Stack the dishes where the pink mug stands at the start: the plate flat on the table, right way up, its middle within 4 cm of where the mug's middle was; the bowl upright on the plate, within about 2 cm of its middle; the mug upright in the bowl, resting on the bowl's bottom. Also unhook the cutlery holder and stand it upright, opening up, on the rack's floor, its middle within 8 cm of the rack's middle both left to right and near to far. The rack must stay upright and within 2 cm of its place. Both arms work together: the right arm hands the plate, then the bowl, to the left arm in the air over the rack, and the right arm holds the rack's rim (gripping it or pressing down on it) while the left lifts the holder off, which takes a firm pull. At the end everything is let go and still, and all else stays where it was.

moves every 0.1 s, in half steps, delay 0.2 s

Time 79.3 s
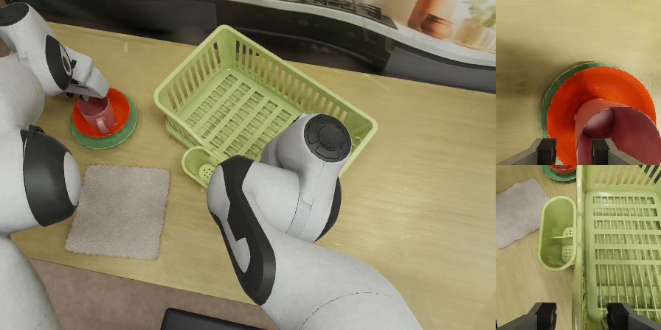C569 R503693320475595519560500580038e525588208 L389722382506600500597494477027e417613281

R491536506 L648464391509524496500
R482564510500502500500 L651470382512526497506
R474588514 L646470381514528497506
R472592512 L642468380516528497506
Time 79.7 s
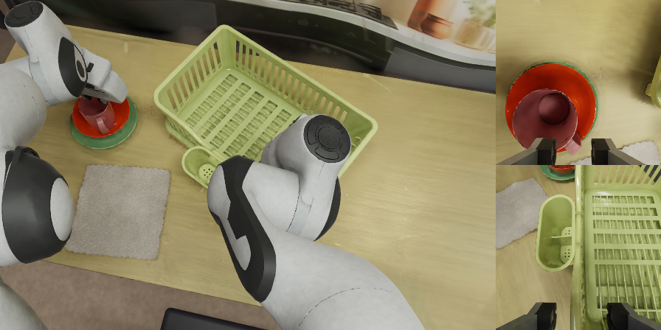C569 R503695321475595519561500579038e525589211 L407715372510599501594490468028e420603271

R471588510 L640466382518526496500
R477566509 L639466384518526496500
R481544508 L639466386517524494500
R485522507 L632468392517524494505
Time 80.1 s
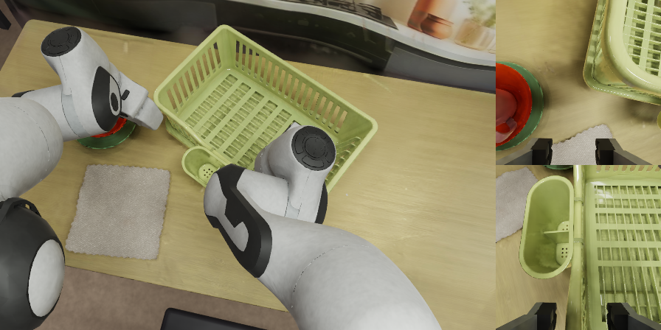C569 R500709323475595519561500579038e527591222 L433710355514599504587490452033e424594254

R487506505 L624470400517522494505
R488500503 L592478423513516495500
R490498500 L564484443512512497500
R490498500 L530492469510506498500
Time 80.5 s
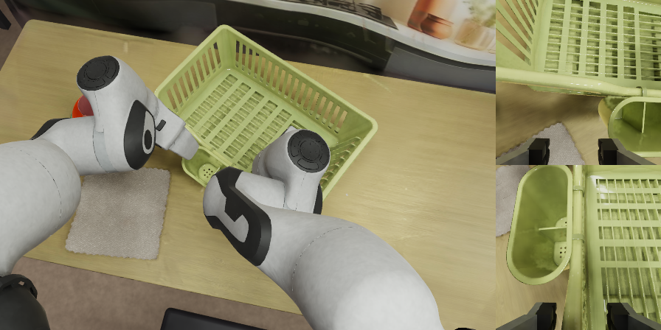C569 R499711324475595519561500579038e528592226 L453705340518598508580490441037e426590241

R491498498 L512498487508502498500
R491500498 L502502498506500499500
R496500499 L500504502
L500506502
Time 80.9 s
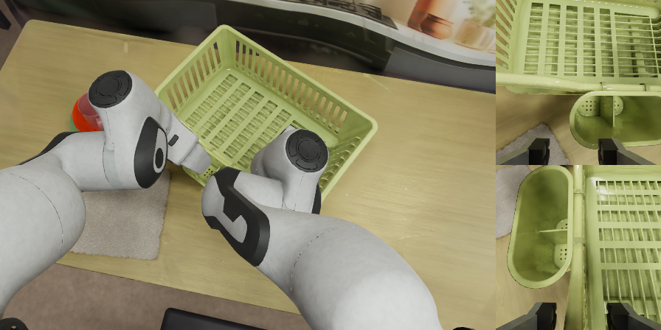C569 R498711324475595519561500579038e528592226 L457703336519598509578490439037e426589236

L500506502
L502506502
L502504502
L504502501
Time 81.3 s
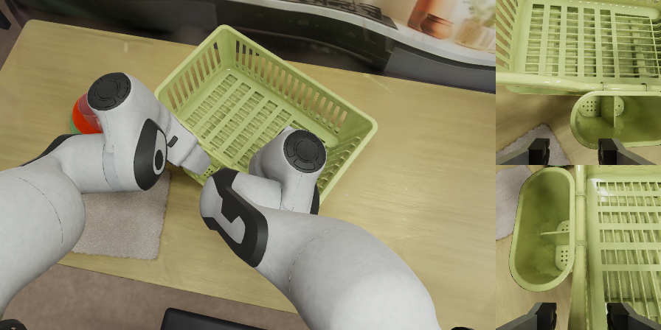C569 R498711324475595519561500579038e528592226 L457703336519598510579491439037e426589236

hold
hold
hold
hold
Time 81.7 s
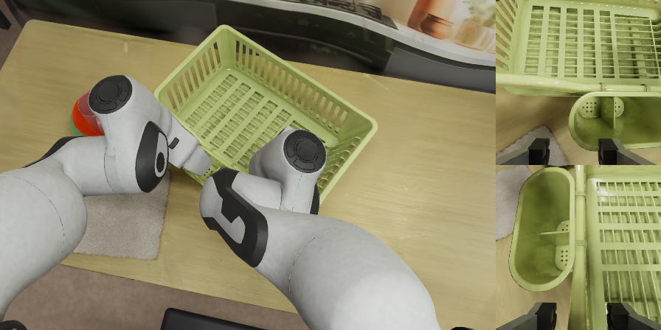C569 R498711324475595519561500579038e528592226 L457703336520597511578491438037e426589236

R502500498500502498461 L504520507
R502500498500502498461 L508538510500500502500
R502500498500500500477 L513558514
R502500500500500500486 L515572515499502504500
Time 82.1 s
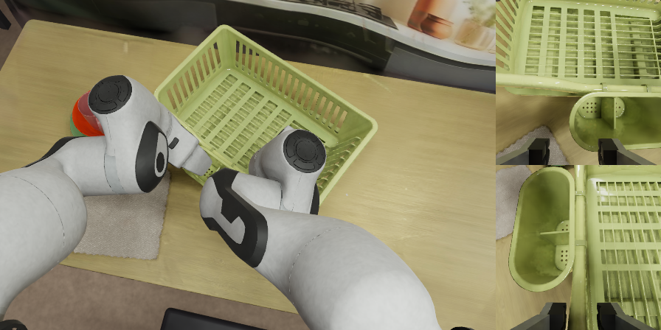C569 R498711324475595519561500579018e528592226 L457704336520597512579491439037e426589237

R502500500500500500486 L515574515
R502500500500500500486 L516568517
R502502498 L516552517
R502506498 L516536517
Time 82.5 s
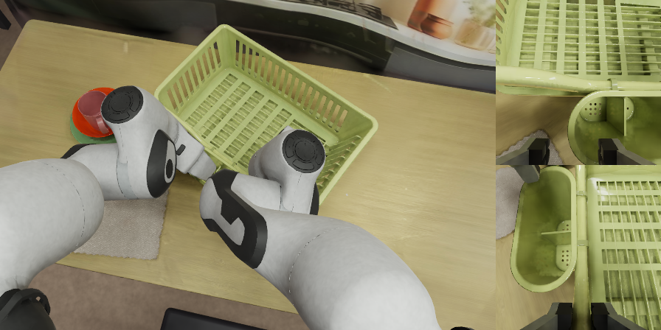C569 R498711324476595519562500579014e528592226 L458714337518598512579493439037e429590244

R502508498 L514520517
R501510496 L512510516
R501510496 L511504514
R501510496 L511502514
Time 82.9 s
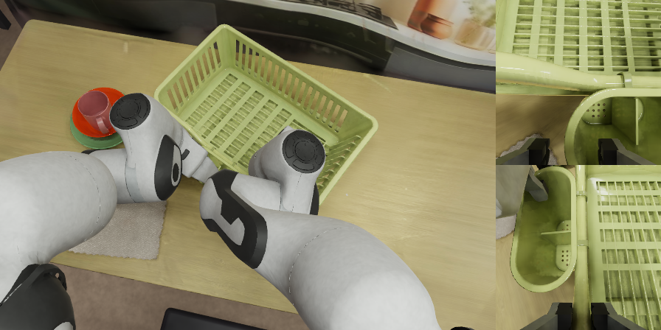C569 R498711324476595520562500579014e528592226 L459718337517598511579493439037e430592248

R501510496 L511502512
R501510496 L511502512
R501510496 L508504510
R501510496 L504504507
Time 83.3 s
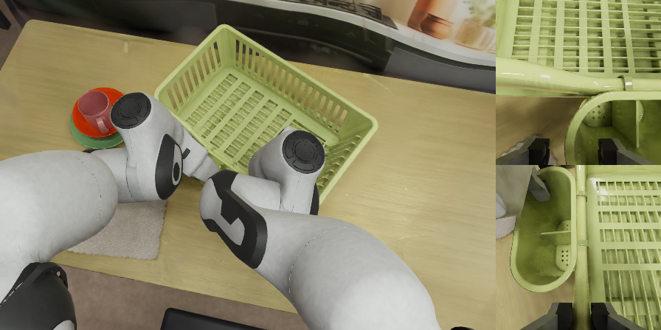C569 R498711324476595520562499579014e528592226 L460718338517598512578493438037e430592249

R501510496 L501504506
R501510496 L497502503
R501510496
R501510496 L496498499
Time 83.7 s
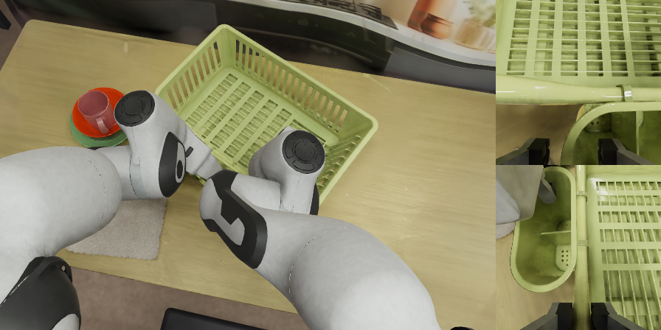C569 R498711324476595520562499579014e528592226 L461719339518598511578493438037e431593250

R501510496
R501510496 L500498498
R501510496 L502498498
R501510496 L502498498
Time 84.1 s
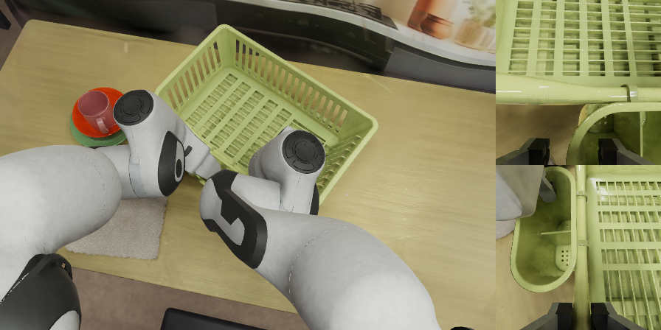C569 R498711324476595520562499579014e528592226 L460719339518598511578493438037e431593251

R501510496
R501510496
R501510496
R501510496 L500498498500500500462
R501510496 L500498498500500500462
R501510496 L500498498500500500479
R503510495 L496498499500500500493
R503510495 L496498499500500500493
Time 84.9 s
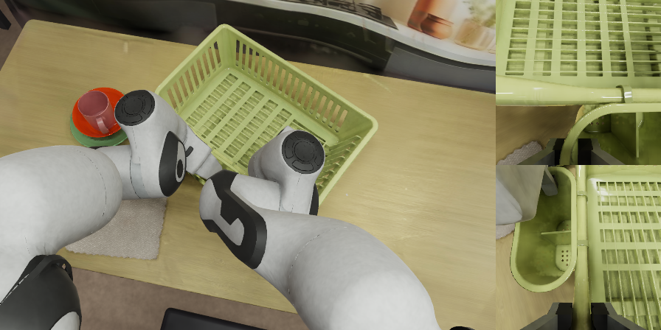C569 R498711324476595520562499579014e528592226 L461719339518598511578493438006e431593250

R503510495 L496498499500500500493
R503512495 L496496499502500502493
R503514495 L496494499505500503493
R503518493 L495490497508500507493
R503520493 L495486497512500510493
R503520493 L497482495515498511493
R503520493 L497478495517498511493
R503520493 L496474493516498507493
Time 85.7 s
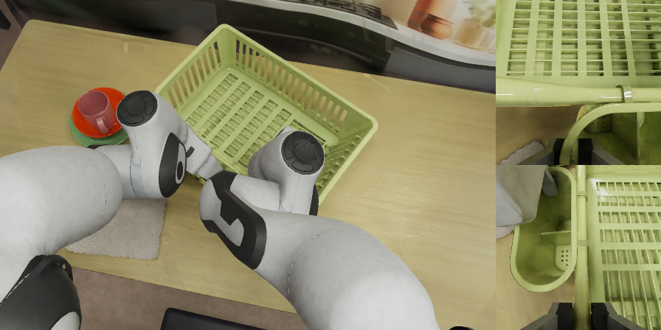C569 R498711324476595520562499579014e528592226 L461719339515598513578496437007e431593250

R503520493 L498470492515498505492
R503520493 L498468492513498505492
R503520493 L498464492513498505492
R503520493 L500462492513498505492
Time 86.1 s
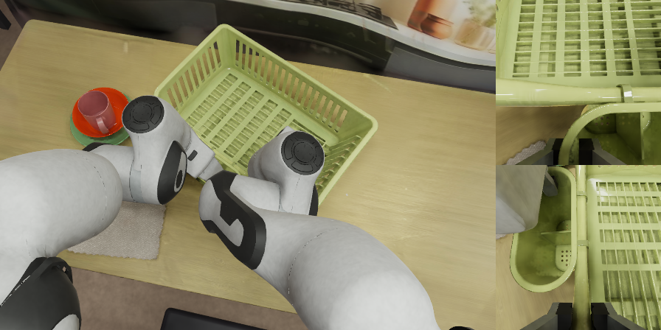C569 R497711324476595520562499579014e528592226 L461719339512598516578501437008e431592250

R503520493 L500460492515498505492
R503520493 L500458490515498503492
R503522493 L500458490515498503492
R503522493 L502458489515498501492
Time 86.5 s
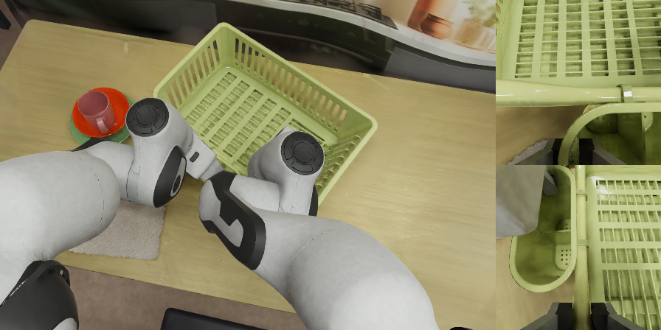C569 R497711324476595521561498579014e527592226 L460717339509598519578505438008e430592249

R505522493 L502460489513498501492
R505524493 L502464491513498501492
R505524493 L504466491510498500492
R504524491 L502468491510500500492
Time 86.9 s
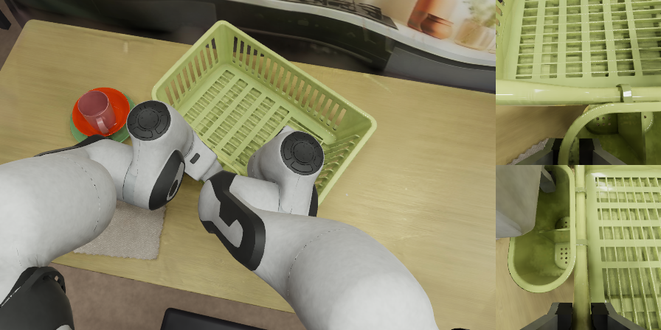C569 R497711324476595521561498579014e527592226 L460716339507597521578508438008e430592247

R504524491 L502470491508500498492
R504524491 L502470491508500498492
R504524491 L503474493508498498492
R504522491 L500486498506498499493
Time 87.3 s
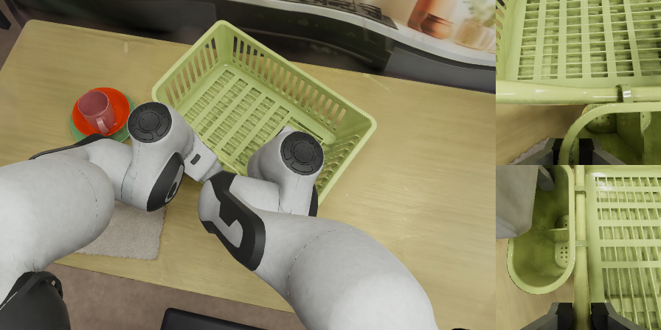C569 R497711324476595521561498579014e527592226 L461714338507597523578509438007e429591245

R504520491 L497498503502498500494
R504520491 L500514500498500500494
R504520491 L508522498
R504520491 L510522500
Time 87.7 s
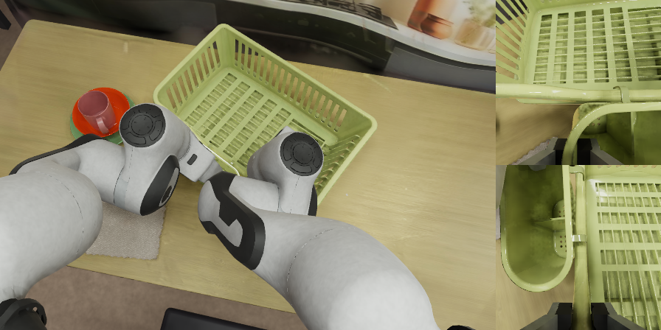C569 R497711324476595521561498579014e527592226 L459709338507596527579511439005e428590241

R504520491 L509518502
R504520491 L507514505
R504520491 L506508507
R504520491 L504504507
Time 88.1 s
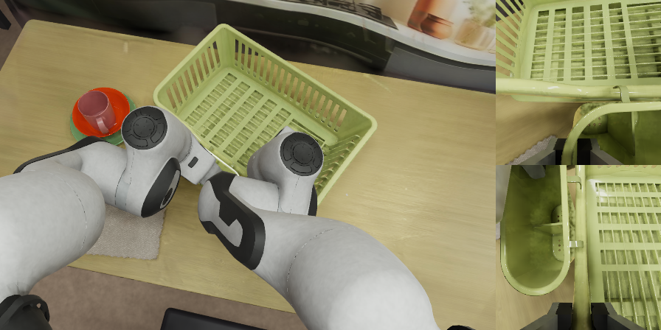C569 R497711324476595521561498579014e527592226 L460711337507596526578510439006e428590242

R504520491 L503504505
R504520491 L503502503
R504520491
R504520491
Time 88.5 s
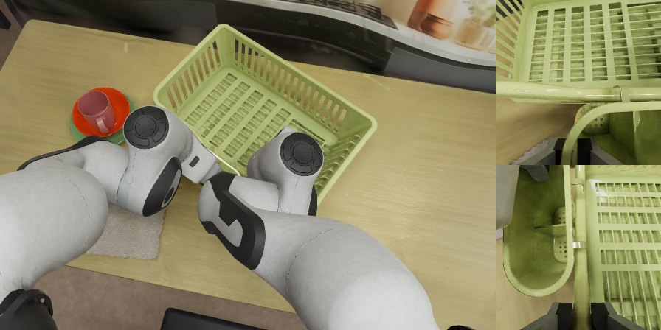C569 R497711324476595521561498579014e527592226 L461712338507596526578510438006e428590243

R504520491
R504520491
R505512493 L494494501
R503506495 L491490504
R502500498 L480474510
R500492500 L468460515
R500488500494500501521 L463436516494500499494
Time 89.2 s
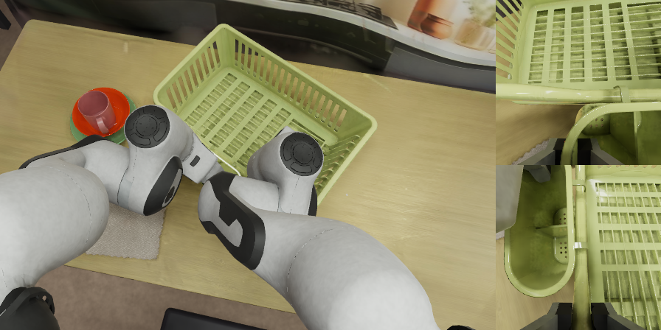C569 R497711324476595521561498579014e528592226 L460712338507596526578510439006e428590243

R500484500494500501521 L460414515487502499494
R500480500494500501520 L463386508477504497494
R499472504 L468366503468504495494
R500460502 L485360505464506493494
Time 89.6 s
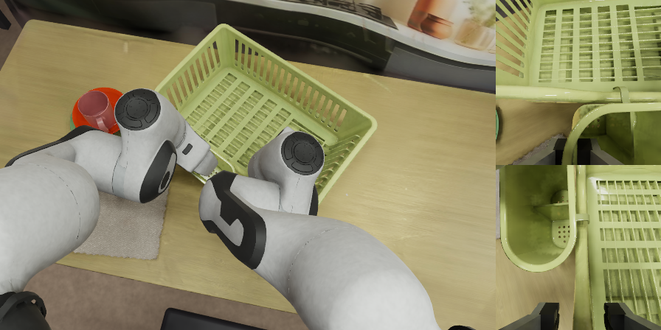C569 R498712323476595520562499579036e528592226 L456705341507598519579507439006e427589240

R506448499 L502364510461506492494
R521424485 L542400536472506492494
R537404472 L577434563480506494494
R566388447502500500518 L611470587487506495494
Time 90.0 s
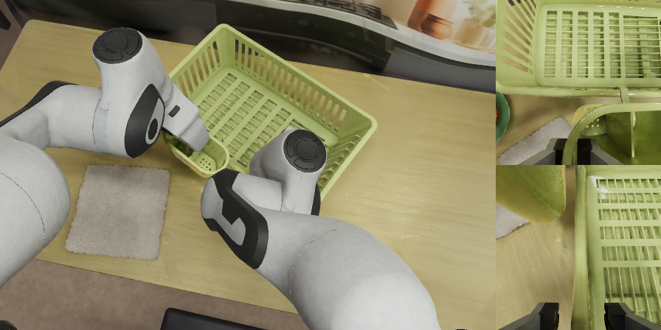C569 R499710323476595518562501579034e527591223 L455686344509600502579494439006e426589237

R592384423502498500518 L637494604489506496494
R612384401504498499527 L645508612491502498494
R619386389504496501515 L643510615494502499494
R595404400504496501516 L618526602
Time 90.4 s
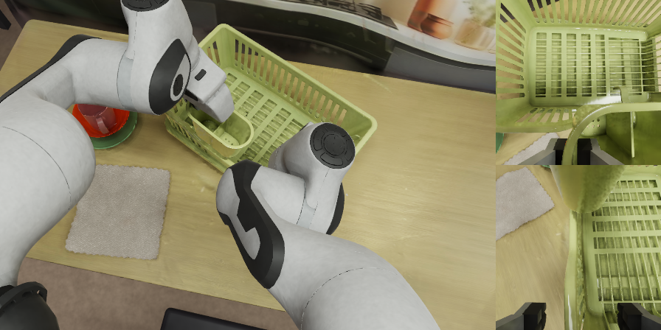C569 R511697317476596517563501578059e526589208 L472683356511599499577491437006e431592248

R570420416504496501506 L596540588
R533446444504496501505 L560570563
R509466465 L536592543
R498478480 L516610527
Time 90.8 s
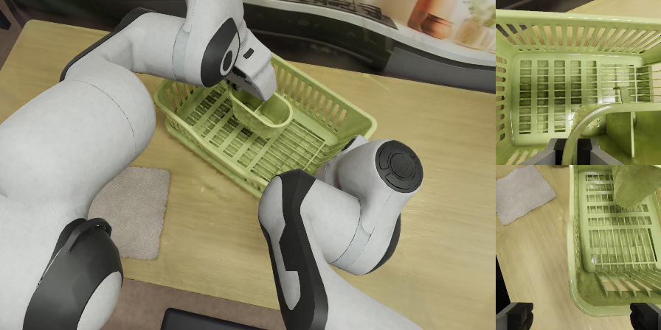C569 R526687306476595519563501577074e524588191 L489691368511599497577489437006e439601264

R493484487 L508618519
R494484491 L507610513
R494484493 L504598507
R497486495 L503574503
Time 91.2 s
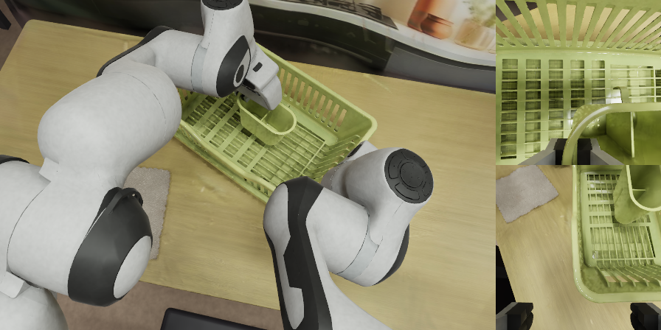C569 R526686304476595518562500578074e523589187 L491711371510599495578489438006e443608273

R497490497 L500554502
R500496498 L500528502
L500500500500500500493
R500500500 L500500500500500500493
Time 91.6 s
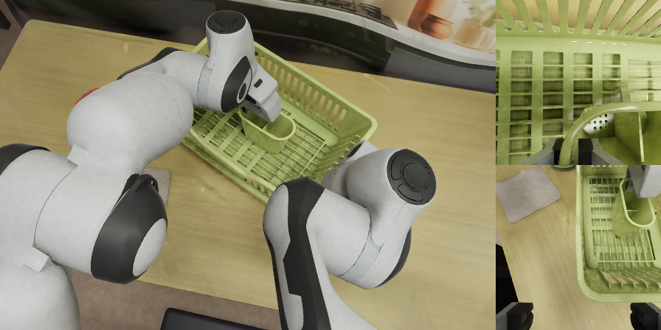C569 R525684303476595519561500579074e522589185 L491721371510599495578489439007e444613278

L500500500500500500493
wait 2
L500502500500500500530
L500502500500500500530
L500502500500500500525
L500496502
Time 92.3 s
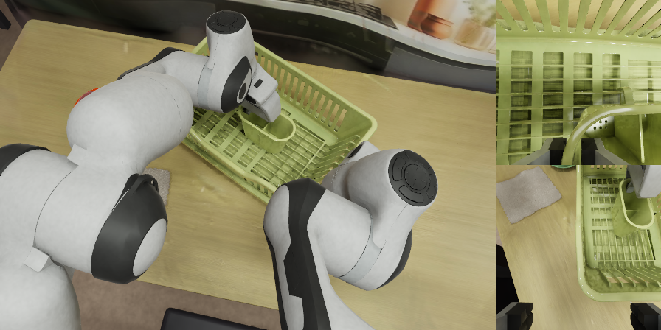C569 R525684303476595519561500579074e522589185 L491722371510599494578489439033e445613278

L499480504
L499470506
L497448505
L492426502
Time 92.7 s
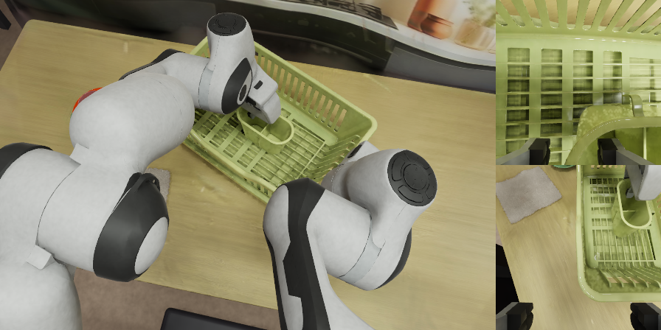C569 R525684303476595519561500579074e522589185 L491722371510599494578489439037e445613278

L489394496
L486368493
L484346491
L480334492
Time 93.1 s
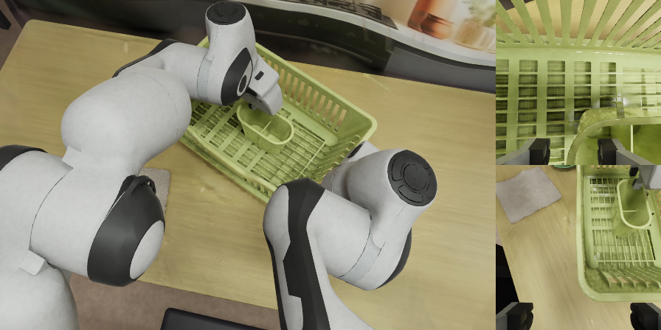C569 R525684303476595519561500579074e522589185 L492712373511599496578489439037e443610275

L460342506497500503528
L441354521497500503528
L436390526497502505526
L440422527497502505509
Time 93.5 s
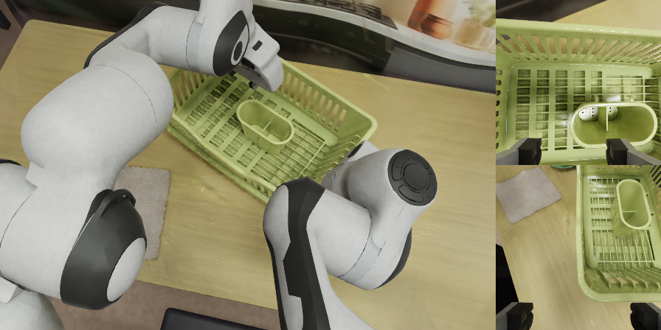C569 R525684303476595519561500579074e522589185 L490691375512599496578488439058e440605271

L460456515497504503506
L478480505497506503500
L491490496497508503500
L495494495497508503500
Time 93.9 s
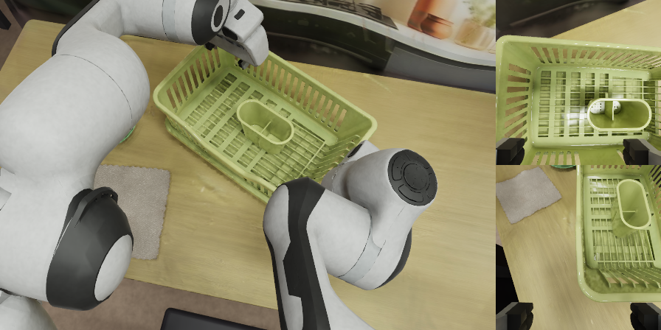C569 R525684303476595519561500579074e522589185 L482679379511599496580489441076e437604270

L495494495498506502500
L495494495498506502500
L495494497
L495496497
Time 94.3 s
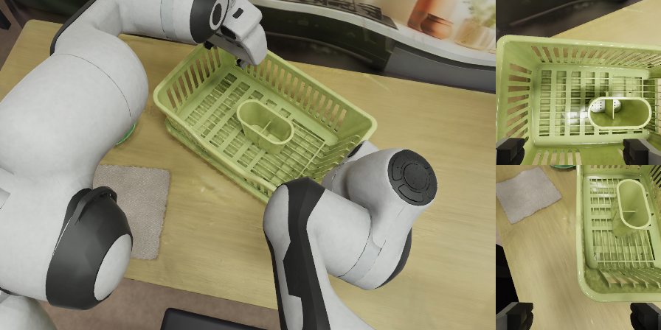C569 R525684303476595519562500579074e522589185 L482679379511599495579488440076e437604270

L498496498
hold
hold
hold
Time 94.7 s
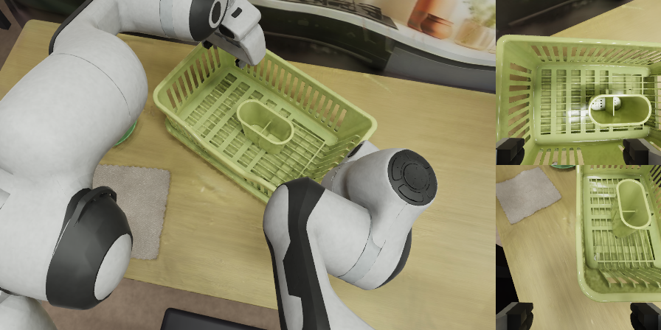C569 R525684303476595519562500579074e522589185 L481679379510599495578489439076e437604270

hold
hold
hold
hold
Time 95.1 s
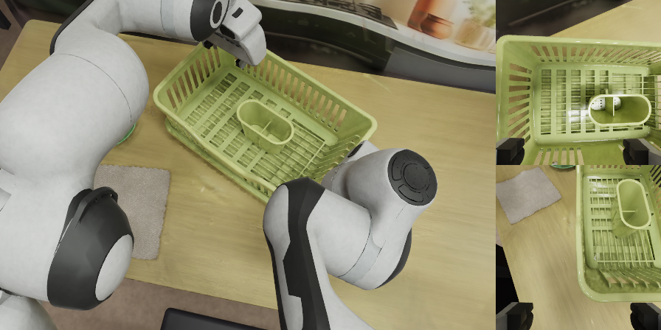C569 R525684303476595519562500579074e522589185 L481679379510599495578489438076e438604269

hold
hold
hold
hold
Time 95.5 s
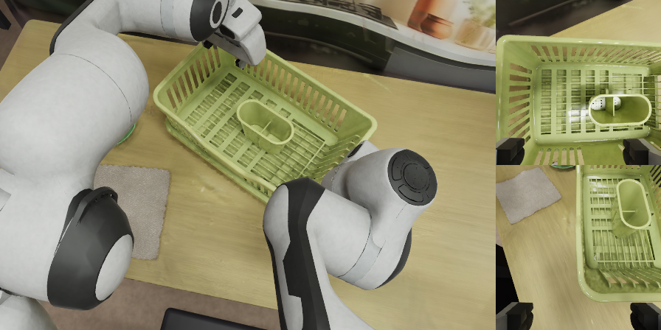C569 R525684303476595519562500579074e522589185 L481679379510599495578489439076e438604269

hold
hold
hold
hold
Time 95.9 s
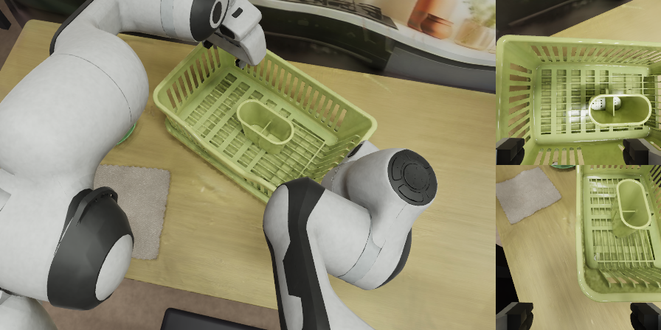C569 R525684303476595519562500579074e522589185 L481679379510599495578489439076e438604269

hold
hold
hold
hold
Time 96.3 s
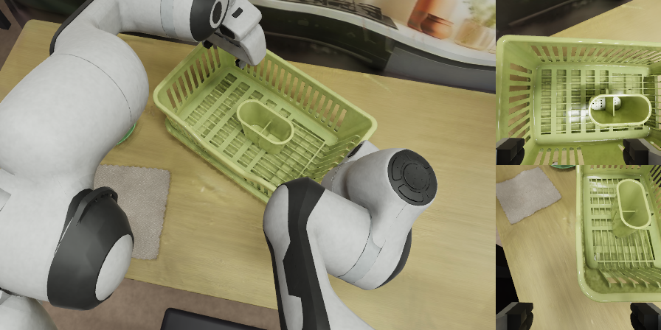C569 R525684303476595519562500579074e522589185 L481679379510599495578489439076e438604269

done
